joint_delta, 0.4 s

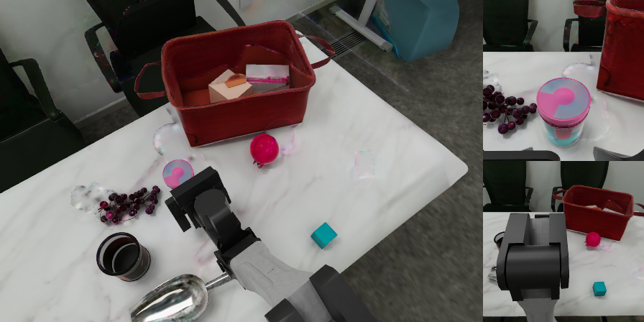R joints -19 99 41 34 0 0, 422 -144 59, 86 -30 -41, -32 -95 0, 74. Camera 170 19 771, 27 -39 -88, -82 -57 0

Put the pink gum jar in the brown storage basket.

R499586564560499501500
